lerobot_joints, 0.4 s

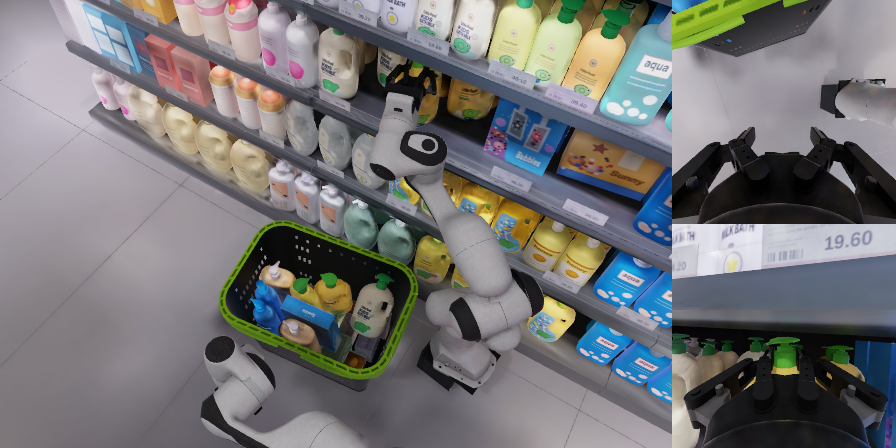R joints -45 -39 20 -116 -86 140 40, 424 -531 999, 36 -90 24, -93 -36 6, 31. L joints -1 -40 0 -154 1 112 46, 322 304 444, -5 2 -100, -100 3 5, 85. Camera -166 485 1991, 36 -42 -83, -76 -65 0
{"right_j1.pos": -45.0, "right_j2.pos": -38.9, "right_j3.pos": 19.6, "right_j4.pos": -116.0, "right_j5.pos": -85.7, "right_j6.pos": 140.0, "right_j7.pos": 40.5, "right_grip.pos": 37, "left_j1.pos": -0.7, "left_j2.pos": -39.6, "left_j3.pos": -0.2, "left_j4.pos": -154.0, "left_j5.pos": 1.0, "left_j6.pos": 111.5, "left_j7.pos": 45.7, "left_grip.pos": 100}

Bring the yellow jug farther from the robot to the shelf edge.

{"right_j1.pos": -43.5, "right_j2.pos": -41.7, "right_j3.pos": 17.8, "right_j4.pos": -119.3, "right_j5.pos": -84.0, "right_j6.pos": 141.6, "right_j7.pos": 43.0, "right_grip.pos": 20, "left_j1.pos": -0.7, "left_j2.pos": -39.6, "left_j3.pos": -0.2, "left_j4.pos": -154.0, "left_j5.pos": 1.0, "left_j6.pos": 111.5, "left_j7.pos": 45.7, "left_grip.pos": 100}
